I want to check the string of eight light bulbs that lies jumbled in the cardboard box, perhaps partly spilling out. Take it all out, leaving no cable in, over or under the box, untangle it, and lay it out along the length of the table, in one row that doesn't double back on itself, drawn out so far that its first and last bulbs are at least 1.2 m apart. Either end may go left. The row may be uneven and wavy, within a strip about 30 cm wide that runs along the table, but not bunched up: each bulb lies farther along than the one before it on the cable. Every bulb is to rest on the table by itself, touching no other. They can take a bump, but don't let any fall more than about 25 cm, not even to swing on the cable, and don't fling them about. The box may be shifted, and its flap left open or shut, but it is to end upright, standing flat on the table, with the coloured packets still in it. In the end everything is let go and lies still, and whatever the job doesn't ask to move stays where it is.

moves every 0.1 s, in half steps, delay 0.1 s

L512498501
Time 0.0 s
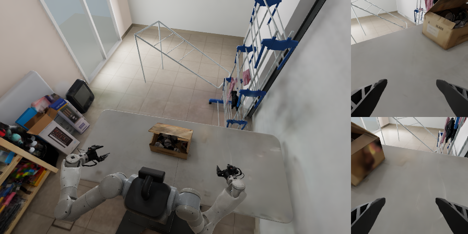C555 R585814355488560579599501514083e536802259 L359813387555558560572503431082e354760275

L524496502502498498500
L530496501504500496500
L520498500
L520496502502500496500
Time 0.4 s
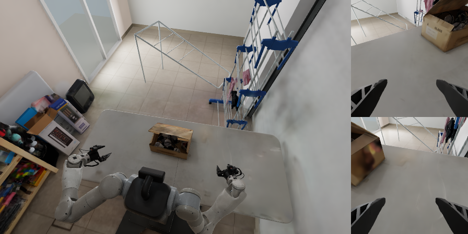C555 R585814355488560579599501514083e536802259 L363813387556556561572503431082e355761274

L526496503
L532496503502498496500
L532494503504498496500
L532494503504500496500
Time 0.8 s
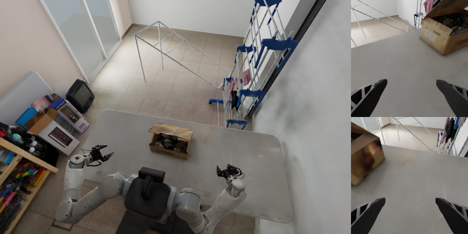C555 R585814355488560579599501514083e536802259 L368812387556554563573503432082e356762272

L532494503504500496500
L528496503
L528496501502498496500
L530494503504498496500
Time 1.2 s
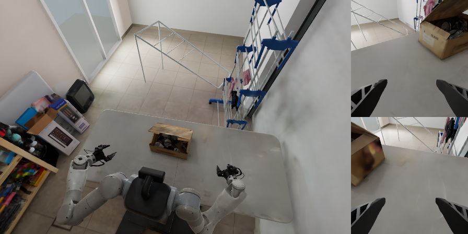C555 R585814355488560579599501514083e536802259 L374811388557551564574503433082e357763271

L532496503504500496500
L532494503502500496500
L532494501502498496500
L532494503505500494500
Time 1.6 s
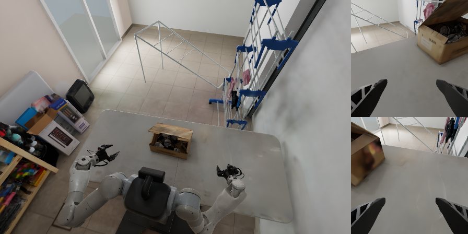C555 R585814355488560579599501514083e536802259 L380810388557549566575503434082e359764269

L532496503505500494500
L530494503
L532494501502500496500
L532494503504500496500
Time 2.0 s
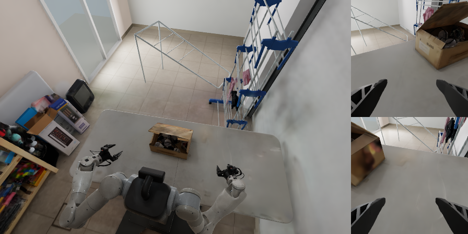C555 R585814355488560579599501514083e536802259 L385810389558546567575502434082e360766268

L530496503504498496500
L532494503
L532494501502500496500
L532494501504500496500
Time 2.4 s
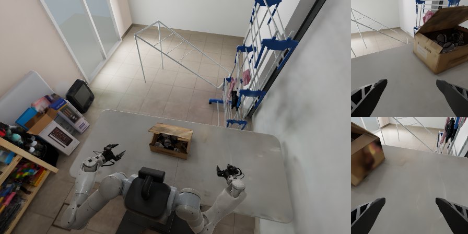C555 R585814355488560579599501514083e536802259 L392809389559543569575502434082e362767267

L530496503504498496500
L530494503
L530494503504500496500
L532494503504500496500
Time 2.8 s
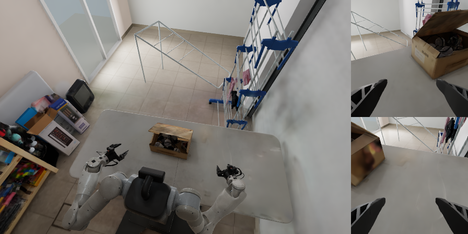C555 R585814355488560579599501514083e536802259 L398808390559540570576502435082e363769266

L530494501504498496500
L532494501
L532494503502500496500
L532494503505500494500
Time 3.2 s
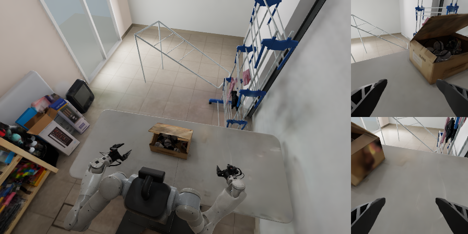C555 R585814355488560579599501514083e536802259 L403807390559537572577502436082e365770265

L530494503504498496500
L530494501502498496500
L530492501502500496500
L530496503504500496500
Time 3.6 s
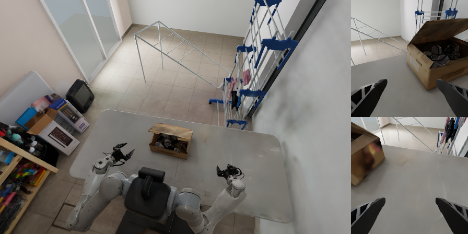C555 R585814355488560579599501514083e536802259 L410806390559534573577501437082e366772265

L530494503
L530494501502498496500
L532494503504498496500
L532494503
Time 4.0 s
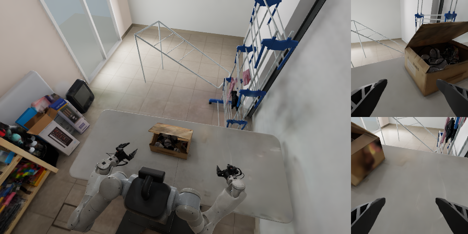C555 R585814355488560579599501514083e536802259 L416806391559531575578501438082e368774265

L530492503504500496500
L530492501505500494500
L530494501
L530494503504498496500
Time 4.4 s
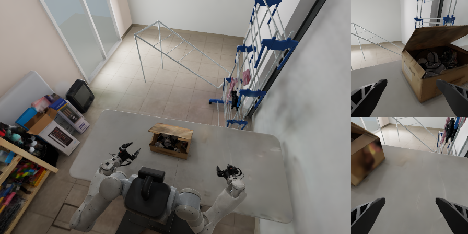C555 R585814355488560579599501514083e536802259 L421805391560528575578500438082e369776265

L530494503504498496500
L532494503502500496500
L532492503504500496500
L530492503
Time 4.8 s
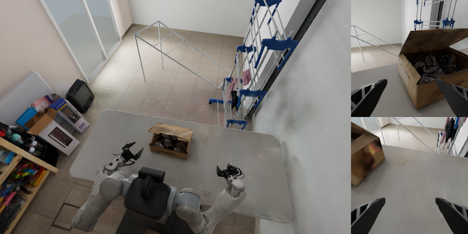C555 R585814355488560579599501514083e536802259 L428804392560524577579500439082e370778266

L530494501502498496500
L530492501504498496500
L530492503504500496500
L530492503504500496500
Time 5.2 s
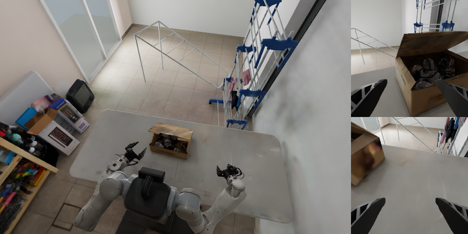C555 R585814355488560579599501514083e536802259 L433803392559522577579500439082e372780267

L530494503504498496500
L530492503503498494500
L530492503503500494500
L530494503504500496500
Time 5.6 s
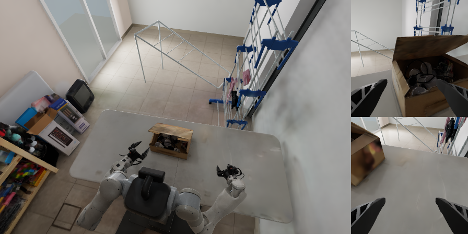C555 R585814355488560579599501514083e536802259 L439802393559518578580498440082e374784268

L530494503504498496500
L528494503
L530492501504498496500
L530492501504498496500
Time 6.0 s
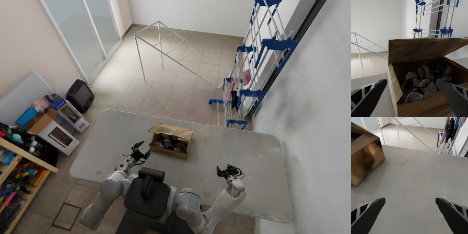C555 R585814355488560579599501514083e536802259 L445801393559515580581499441082e376787269

L530494503502500496500
L530492503504500496500
L528496503504498496500
L528498503
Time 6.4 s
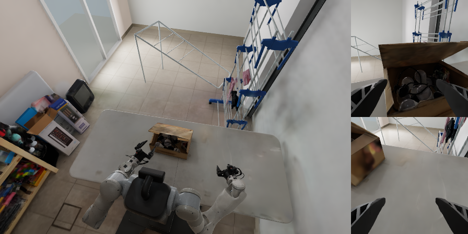C555 R585814355488560579599501514083e536802259 L451800394558511580581498441082e379790271

L528496503502498496500
L528494503503498494500
L528498503502500496500
L526498505504500496500
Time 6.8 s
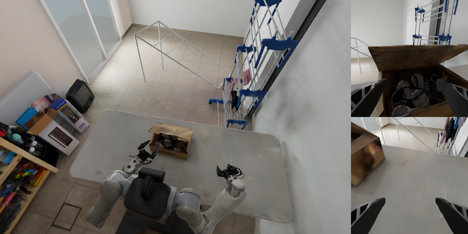C555 R585814355488560579599501514083e536802259 L457799394558508581581497442082e382793272

L524498504
L522498502502498498500
L520496502
L518498502500498498500
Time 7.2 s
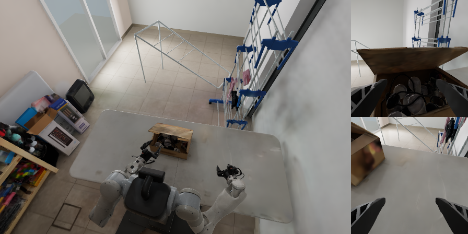C555 R585814355488560579599501514083e536802259 L462798394558506581582497442082e385795273

L516498502502498498500
L516500502
L514500503500500498500
L512500503
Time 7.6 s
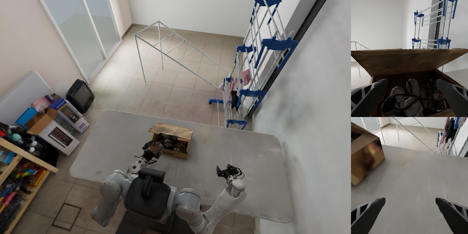C555 R585814355488560579599501514083e536802259 L465798395557504582582497443082e387796274

L510500501502500498500
L506500501
L506502503
L508500503
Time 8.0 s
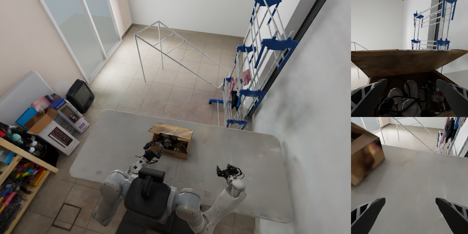C555 R585814355488560579599501514083e536802259 L467798395557503582582497443082e388797275

L510500501500498498500
L510500501
L510500501
L508498503
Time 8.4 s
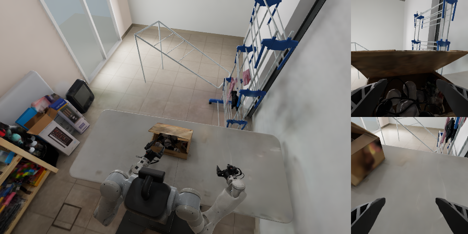C555 R585814355488560579599501514083e536802259 L469798395557502582582496443082e390798275

L508498501502500498500
L510500501
L510502501
L508500503
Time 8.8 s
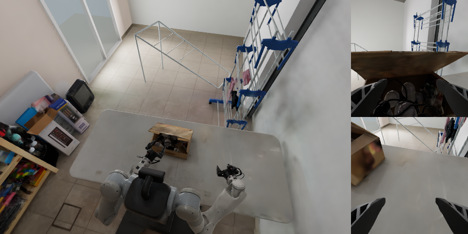C555 R585814355488560579599501514083e536802259 L470797395557501582582496443082e391799276

hold
hold
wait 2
L505498511502498502500
L512496521502496504500
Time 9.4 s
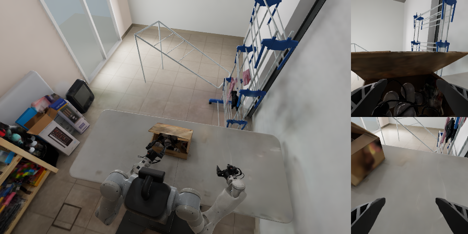C555 R585814355488560579599501514083e536802259 L471797396556501583583497444082e392800277

L514496521502496504500
L514496521502496502500
L514496523502496504500
L514496525502496504500
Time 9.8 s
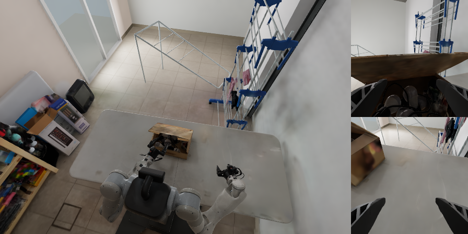C555 R585814355488560579599501514083e536802259 L474797401554502584584500446082e396803281

L514494525502496504500
L514496525502496504500
L514496525502496504500
L509498515
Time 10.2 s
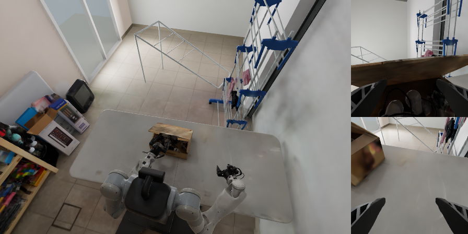C555 R585814355488560579599501514083e536802259 L477796406551503586586503449082e400805286

L509494515502498502500
L510492521502496504500
L512490525
L512490523500498502500
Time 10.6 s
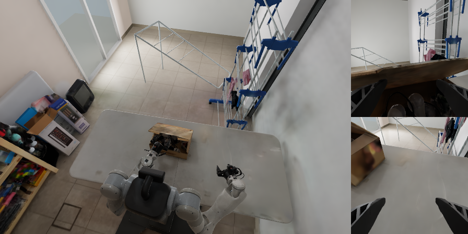C555 R585814355488560579599501514083e536802259 L479794410549503587587506451082e404807290

L512492523500496502500
L512490525502496502500
L512490525
L507494515500498502500
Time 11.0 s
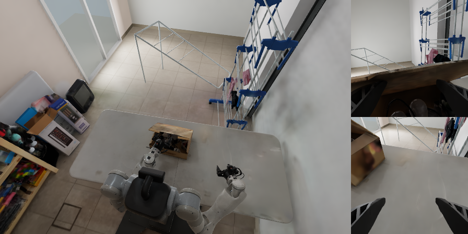C555 R585814355488560579599501514083e536802259 L481793415547504588588507453082e407808294

L507492515
L510488521
L510486525498498500500
L510488525
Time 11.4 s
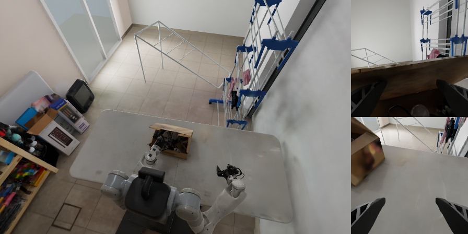C555 R585814355488560579599501514083e536802259 L483791419546505589588507454082e411809299

L508486525498498498500
L508486525498496500500
L508486525
L505490515
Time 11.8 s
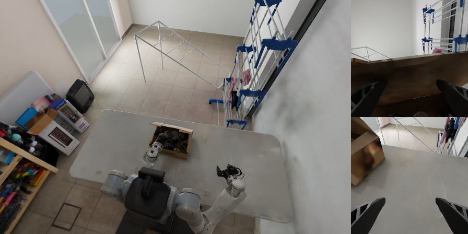C555 R585814355488560579599501514083e536802259 L484788424544506589589507455082e415809304

L504492517498498498500
L506490523
L507486527
L508488525498498500500
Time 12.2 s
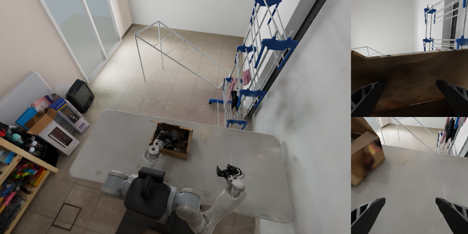C555 R585814355488560579599501514083e536802259 L486786428543506590590506456082e418809308

L508488525
L505486527498498500500
L505488527
L504492517
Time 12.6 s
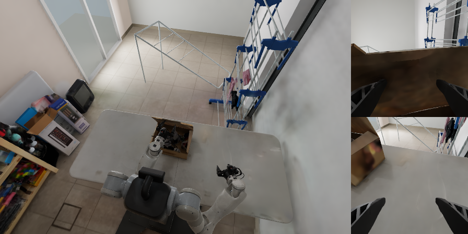C555 R585814355488560579599501514083e536802259 L487783433542508590590505457082e422808313

L504496517498498500500
L506496523
L507492529496496500500
L507496529
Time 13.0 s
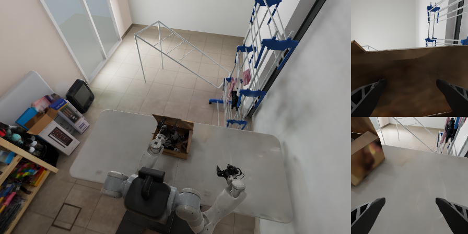C555 R585814355488560579599501514083e536802259 L489782437541510591591505459082e425807317

L507494529
L505496529498498500500
L507494529496498500500
L504496517
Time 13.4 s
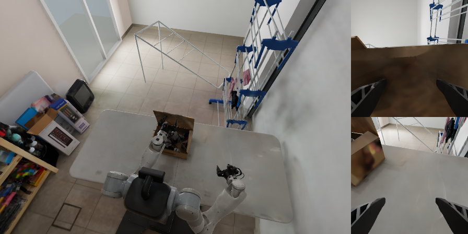C555 R585814355488560579599501514083e536802259 L491781443540511591591504460082e428806322

L502502518496498500500
L506506525494500499500
L507504529494500501500
L505504529494500501500
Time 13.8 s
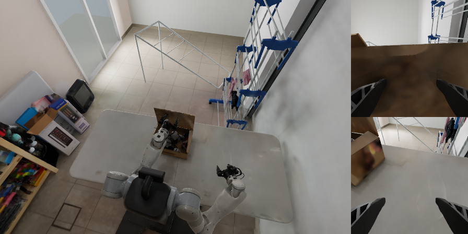C555 R585814355488560579599501514083e536802259 L492782447539514591592503460082e431804326

L507504529492500501500
L507504529492498501500
L507504527494500501500
L502504516
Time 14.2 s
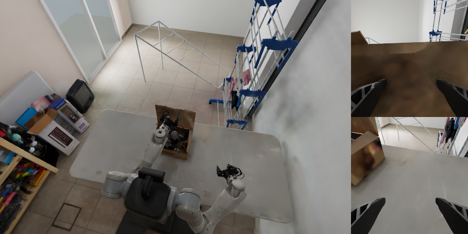C555 R585814355488560579599501514083e536802259 L494782453539519590592503460082e434801332

L502506516496500502500
L504510524494498501500
L507510527492500499500
L505512527492500501500
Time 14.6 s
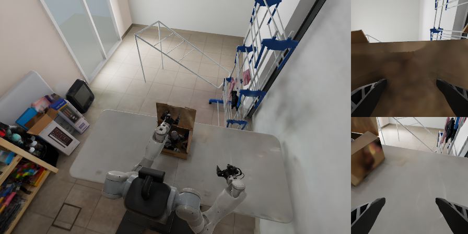C555 R585814355488560579599501514083e536802259 L495784457538523589592502460082e436798336

L505512527494500501500
L507510527494500501500
L507512527494500501500
L504506517
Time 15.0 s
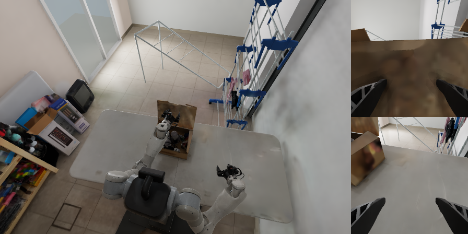C555 R585814355488560579599501514083e536802259 L496786463538527588592502460082e438795340

L504508517494500499500
L506510523494500499500
L505510527494500501500
L505512527492500501500
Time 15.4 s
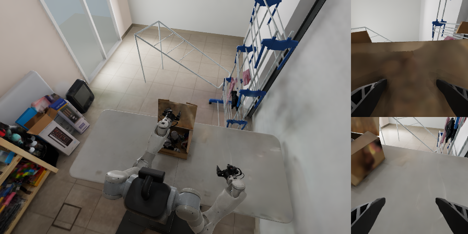C555 R585814355488560579599501514083e536802259 L497787467537531587592501461082e439791345

L507510527492500501500
L507512527494500501500e499476528
L505508515e494486520
L500510516496498502500
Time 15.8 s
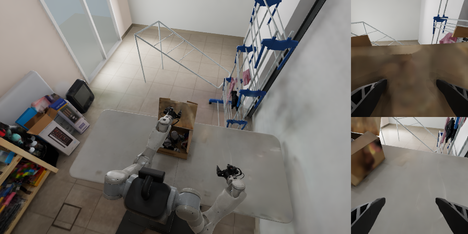C555 R585814355488560579599501514083e536802259 L498789472537535586592500460082e440787350

L504510522494498501500
L506508525
L500508504494500501500
L494510481490502501500
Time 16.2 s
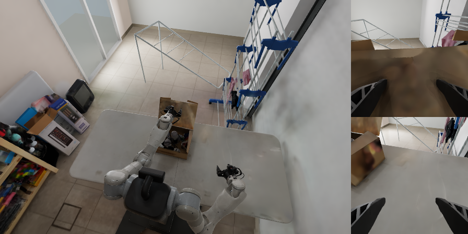C555 R585814355488560579599501514083e536802259 L499791475536538585592500461082e441784352

L493502473492502501500
L490500475494500501500
L488500475494500501500
L489502473492500501500
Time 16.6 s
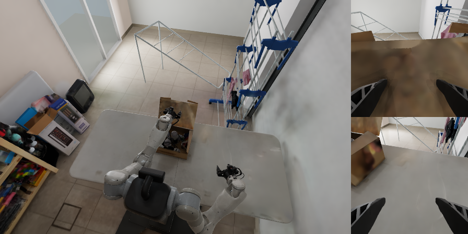C555 R585814355488560579599501514083e536802259 L498792469536545582592499460082e440786350

L489502473492500501500
L490502475494500501500e486512495
L493502473494500501500e486512495
L490502479496500502500
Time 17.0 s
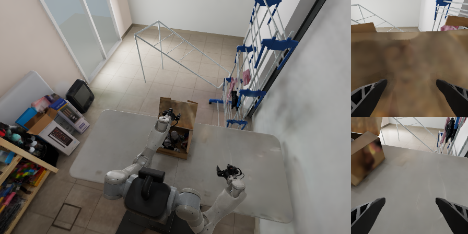C555 R585814355488560579599501514083e536802259 L496793463535550579592499460082e439788348

L492500479494502501500
L488504475492500501500
L488502475494500501500
L489504473494500501500
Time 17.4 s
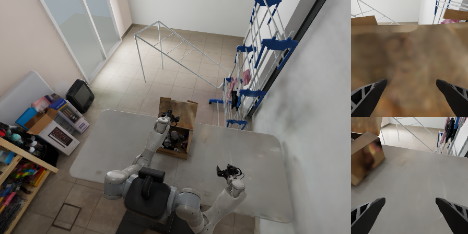C555 R585814355488560579599501514083e536802259 L495794458536555576592496460082e435789349

L484500476493500505500
L490496475493502505500e445488527
L490496475496502504500
L490498477496502502500
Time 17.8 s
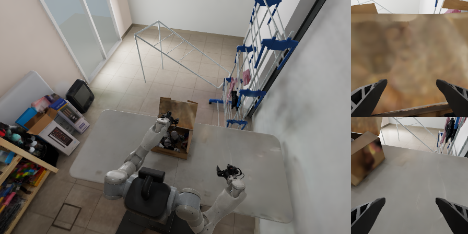C555 R585814355488560579599501514083e536802259 L492795453534560573592497460082e423788354

L492500475494502501500
L490500475494500503500
L493498473494500503500
L491500473494502503500
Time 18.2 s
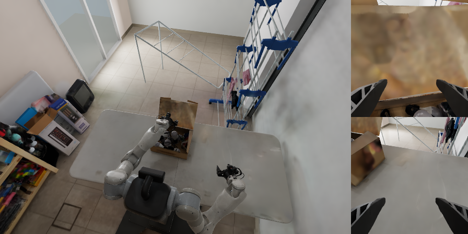C555 R585814355488560579599501514083e536802259 L490796447533565569591496460082e418787355

L490500475494502501500
L490500475494500501500
L491500473494500503500e477492508
L492500475494502503500e477490510
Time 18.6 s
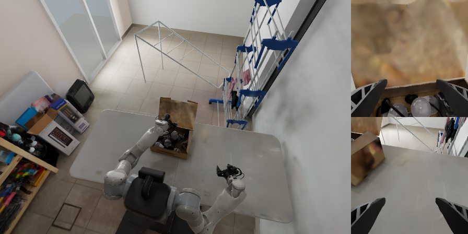C555 R585814355488560579599501514083e536802259 L489797441532569565591495460082e414786356

L492494477494502501500
L492494475494502501500
L491496473494500503500e479488510
L489496473494500503500e475482514
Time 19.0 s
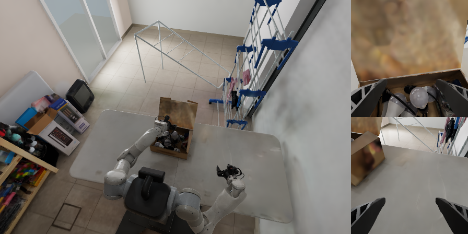C555 R585814355488560579599501514083e536802259 L487797437532573561591495459082e412785357

L490492475494502503500
L493494473492502503500
L491492473492502501500e472474515
L492492479494502501500e464466521
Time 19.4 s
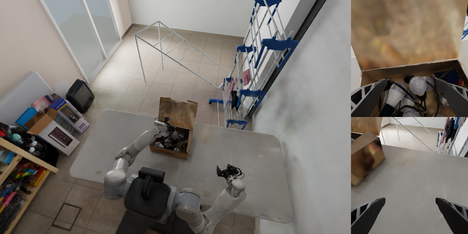C555 R585814355488560579599501514083e536802259 L485796431530577556591494458082e409782359

L490488483496502504500
L494486475493504505500
L490482477493506505500e472460519
L492482477496506504500e464450523
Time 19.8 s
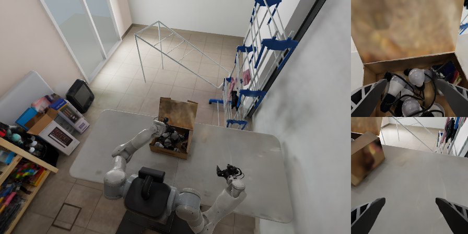C555 R585814355488560579599501514083e536802259 L484794425530582550590494456082e403775363

L488482479495504506500
L495486473493506505500
L492484479494506503500
L493488485496504504500
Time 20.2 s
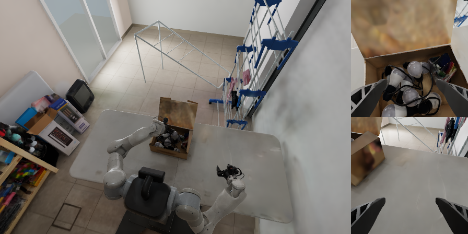C555 R585814355488560579599501514083e536802259 L482791420529585544588495453082e397764367

L485472466489506507500e468418519
L480454440481512512500e460376522
L478448456489512511500
L485464468491508509500
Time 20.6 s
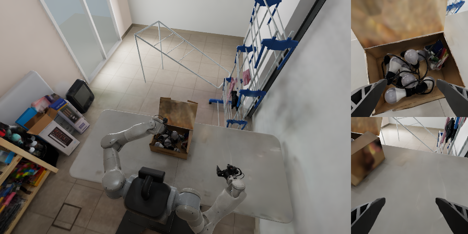C555 R585814355488560579599501514083e536802259 L479784411526591534585496447082e392750370

L492488483493504505500e492460501
L496492502
hold
hold
